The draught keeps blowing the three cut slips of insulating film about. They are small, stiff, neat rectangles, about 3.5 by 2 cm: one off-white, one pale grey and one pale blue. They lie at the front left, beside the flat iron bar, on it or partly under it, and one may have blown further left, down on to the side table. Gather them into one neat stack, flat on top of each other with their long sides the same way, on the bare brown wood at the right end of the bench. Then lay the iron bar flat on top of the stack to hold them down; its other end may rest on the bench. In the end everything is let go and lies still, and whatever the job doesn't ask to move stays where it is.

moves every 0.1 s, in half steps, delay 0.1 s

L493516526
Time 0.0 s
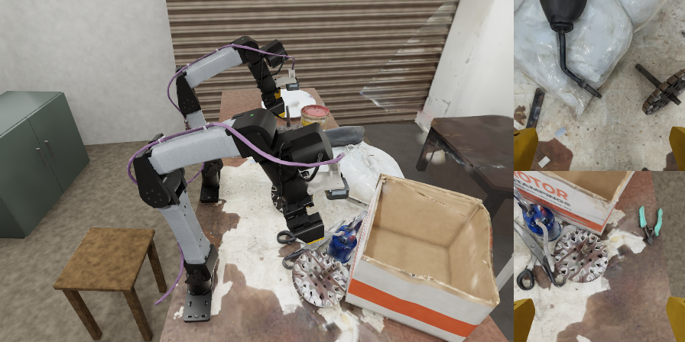C536 R532620374549587503502502400093 L522624509548588504505502400093

L484532550
L473552582497506499500
L471552592499516494500
L470554599501528488482
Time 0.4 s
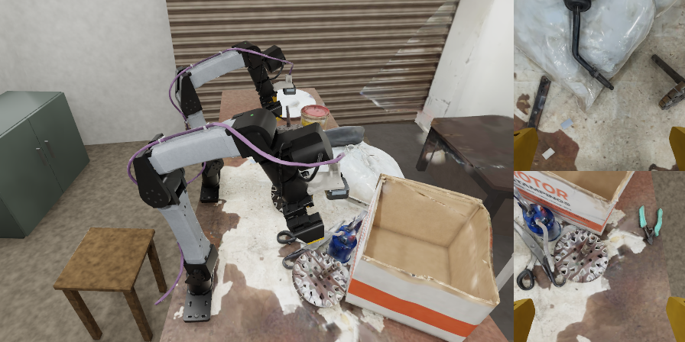C536 R532620374549587503502502400093 L518633520542591505511501401093

L475558599502536486482
L477568604504542485477
L484578608503544488486
L485586612501546488478
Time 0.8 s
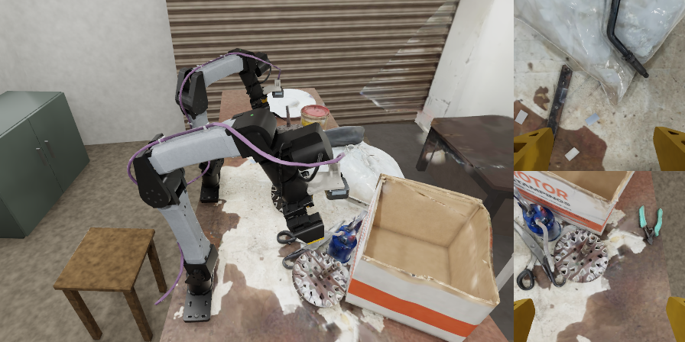C536 R532620374549587503502502400093 L509644539542591502505500400066

L485586612503546488485
L482588609503548488488
L479588608505548487495
L481588607505548487500
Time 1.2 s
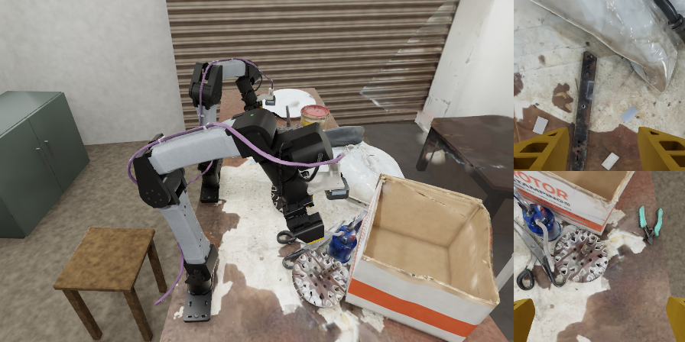C536 R532620374549587503502502400093 L503661558541591493490496401045

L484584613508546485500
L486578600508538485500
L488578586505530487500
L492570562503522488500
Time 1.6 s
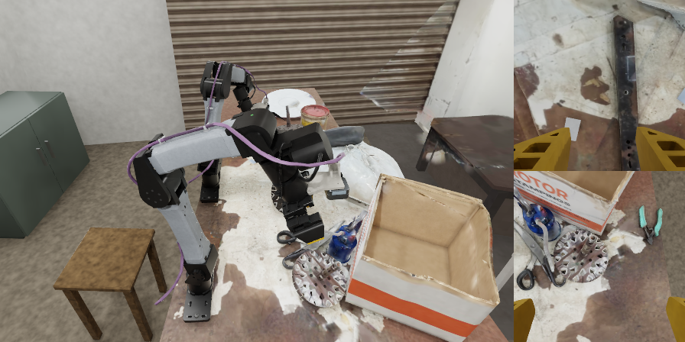C536 R532620374549587503502502400093 L498679577540590487473498404044

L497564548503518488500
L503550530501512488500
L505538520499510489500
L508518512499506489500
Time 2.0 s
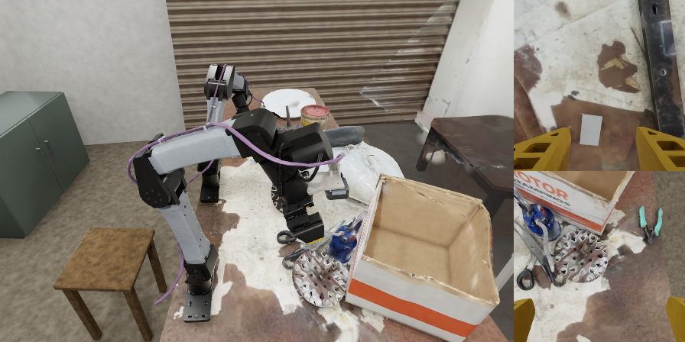C536 R532620374549587503502502400093 L496690584540590485466500406044

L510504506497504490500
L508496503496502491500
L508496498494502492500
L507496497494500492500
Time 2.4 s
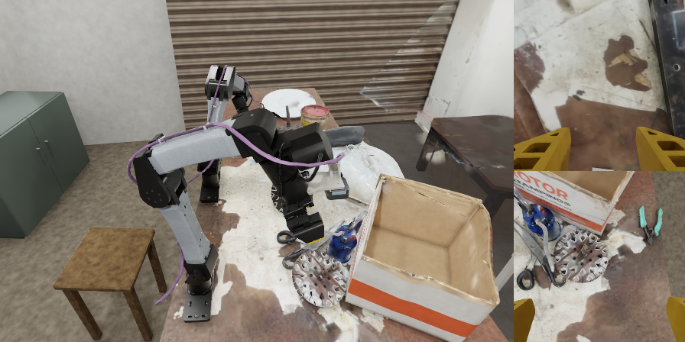C536 R532620374549587503502502400093 L496692586541590486464502407044

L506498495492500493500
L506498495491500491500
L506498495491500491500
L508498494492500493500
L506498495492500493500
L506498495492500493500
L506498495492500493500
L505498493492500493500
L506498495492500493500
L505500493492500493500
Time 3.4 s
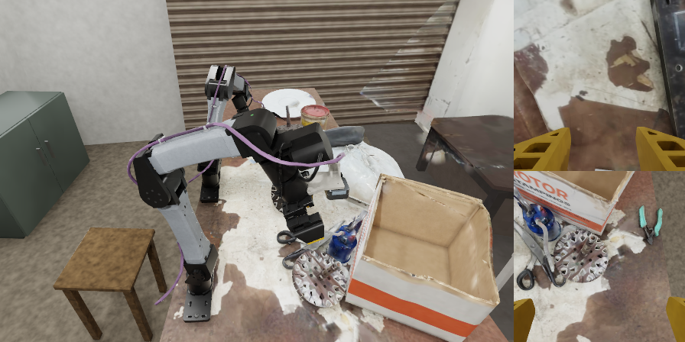C536 R532620374549587503502502400093 L496692586541590486464503407044

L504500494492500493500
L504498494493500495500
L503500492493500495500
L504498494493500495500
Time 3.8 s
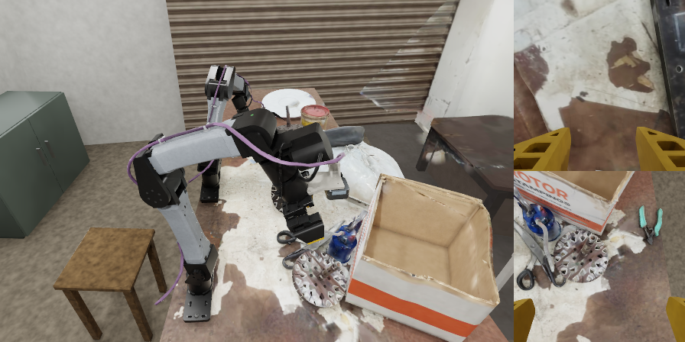C536 R532620374549587503502502400093 L496692586542590486464503407044

L503498492493500495500
L488494499493504495500
L473490504493506495500
L451492508491508495500
L435496503488512497500
L435508494486514498500
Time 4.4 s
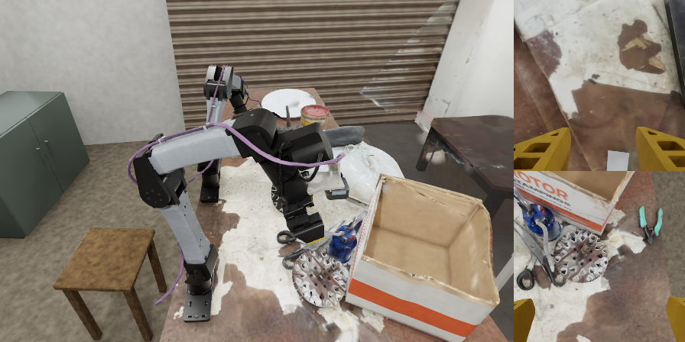C536 R532620374549587503502502400093 L492691591543590489463507407044

L442516486484516499500
L458518478482516500500
L468516475482514500500
L481508474485510501500
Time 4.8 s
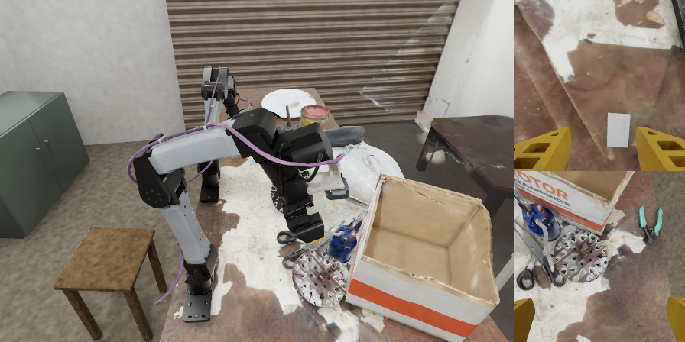C536 R532620374549587503502502400093 L483693594543589487458507409044

L486504471485506501500
L490500471485504501500
L492500470485502501500
L492500470483502502500
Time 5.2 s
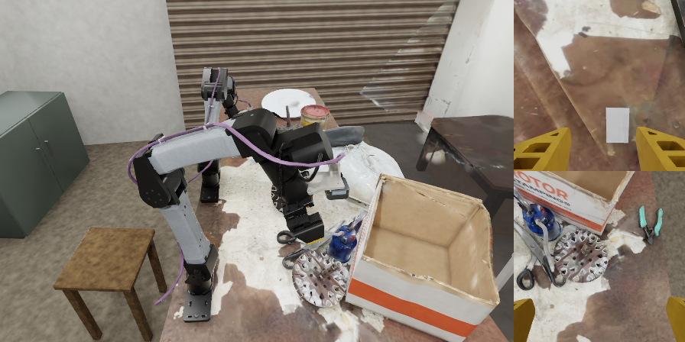C536 R532620374549587503502502400093 L482694595543589486456507411044

L492500470483502502500
L493500472483502502500
L493500472483500502500
L493500472484500503500
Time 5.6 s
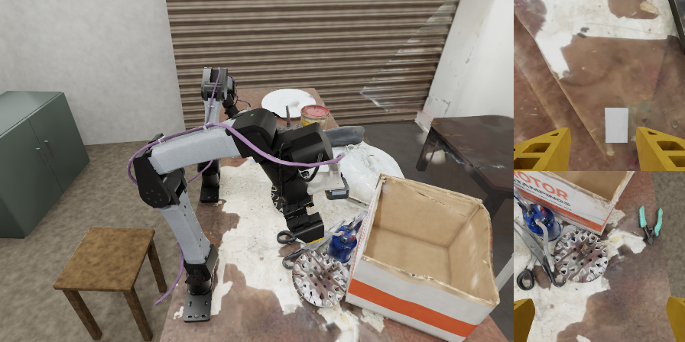C536 R532620374549587503502502400093 L482694594543589485455507411044

L493502472484500503500
L493502472483500502500
L493502472483500502500
L493502472484500503500
L493502472484500503500
L493502472483500502500
L491514469483500502500
L491526467484502503500
L490536465484502503500
L489546463484502503500
L490548469486502503500
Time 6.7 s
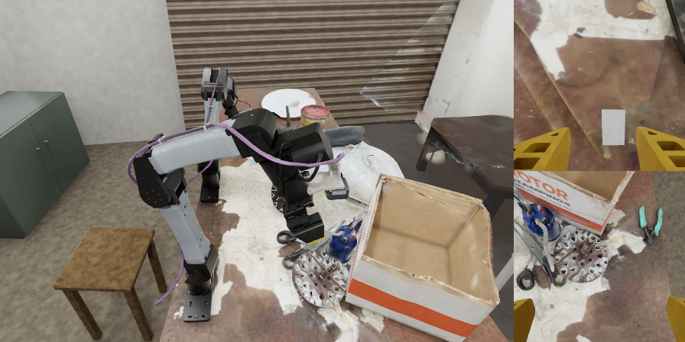C536 R532620374549587503502502400093 L482695593543589484455506411044

L490544476489502501500
L490536480490502503500
L490532480490500503500
L492526479490500503500
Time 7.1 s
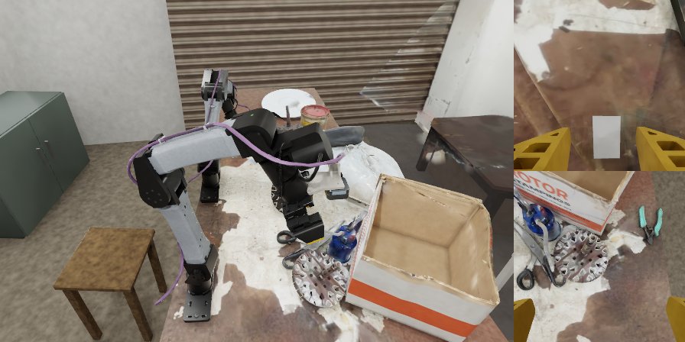C536 R532620374549587503502502400093 L482699592543589483454505411044

L491522478490500503500
L493514486487500502500
L497506493487500502500
L497504493487500502500
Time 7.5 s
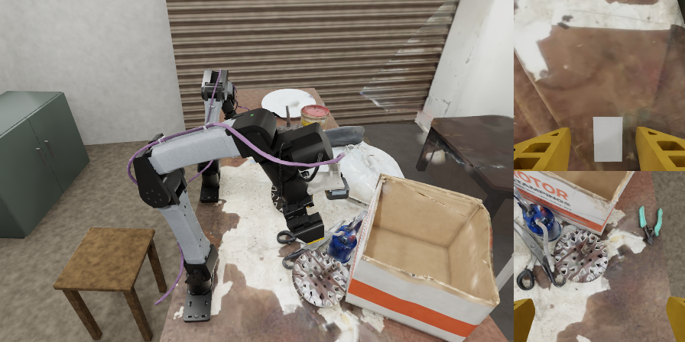C536 R532620374549587503502502400093 L482701593543589483454505411044

L495504489489500501500
L494504478486500503500
L495504476486500503500
L495504476486500503500
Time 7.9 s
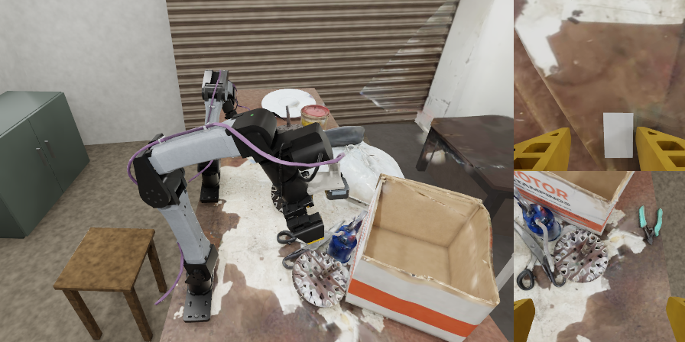C536 R532620374549587503502502400093 L482701595543589484454506411044

L493504477486500503500
L493504477486500503500
L493504477486500503500
L495504476486500503500
L495504476486500503500
L495504476486500503500
L493504477487500502500
L493504477487500502500
L494502470483500502500
L492500461479500503500
L493502459477500502500
L493502459477500502500
L493508463481500502500
L494510470483500502500
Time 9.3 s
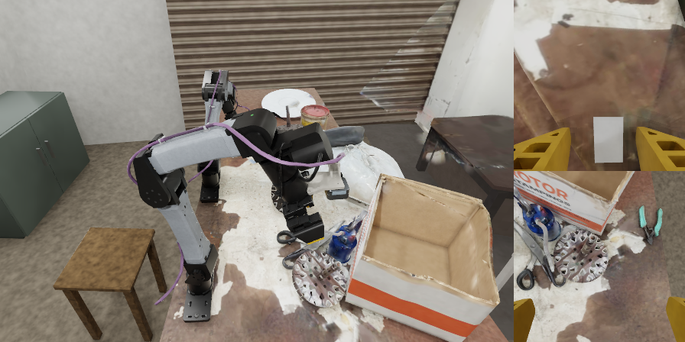C536 R532620374549587503502502400093 L482701592543588481454503411044

L493508472486500503500
L493506472486500503500
L493506472486500503500
L493506472486500503500
L493506472486500503500
L493506472486500503500
L494506474486500503500
L496506478487500502500
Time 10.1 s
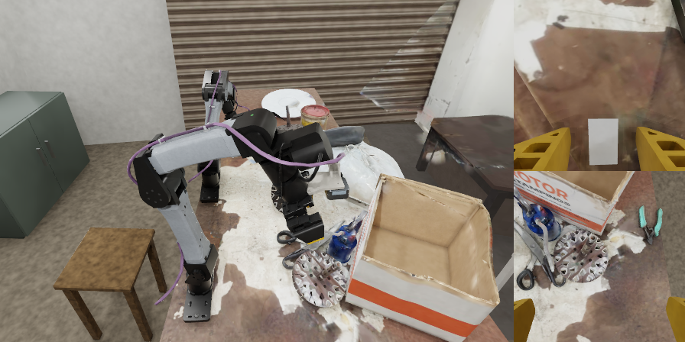C536 R532620374549587503502502400093 L481701591543588479454501411044

L496506482490500503500
L497506486492500502500
L498506487494500501500
L498506487494500501500
L498506487494500501500
L498506487494500501500
L498506487494500501500
L498506487494500501500
L497506488494500501500
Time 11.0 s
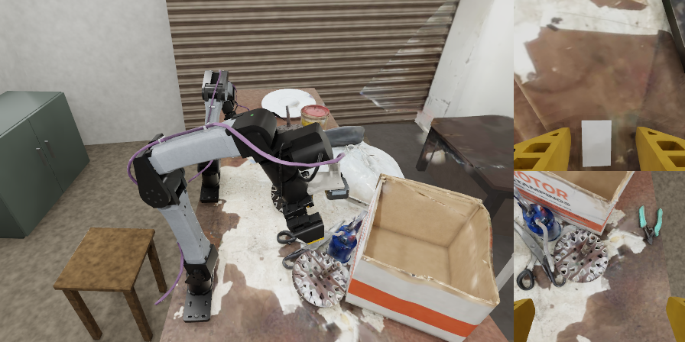C536 R532620374549587503502502400093 L481701590543588477454499411044

L497506490
L498506492
L499506494
L499506494
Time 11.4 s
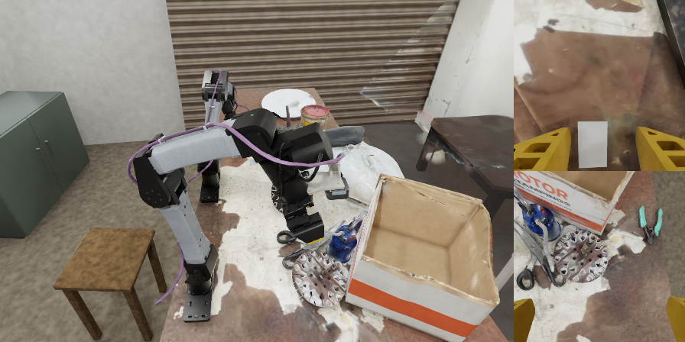C536 R532620374549587503502502400093 L481701590543587476454498411044

L499506494
L499506494
L499506494
L499506494
L499506494
L497506495
L497506495
L500508500501502502500
L501508506503502501500
L499508507503500501495
L499508507503500501495
L499508507503500501494
L498508505503500501494
L498508505504500503494
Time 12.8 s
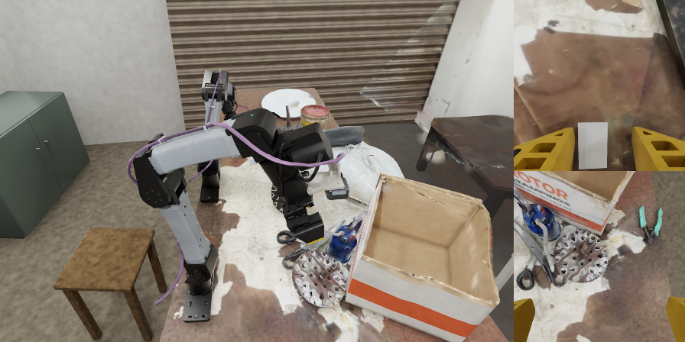C536 R532620374549587503502502400093 L481701590543587476454498411037

L498508505504500503494
L496508506504502503494
L497508508504502503494
L497508508504502503494
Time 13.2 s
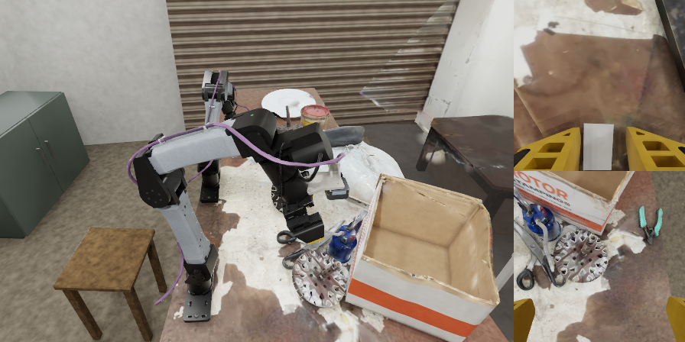C536 R532620374549587503502502400093 L481701589544587476454498411028

L497508508504500503494
L497508508504500503494
L497508508504500505494
L497508508504500505494
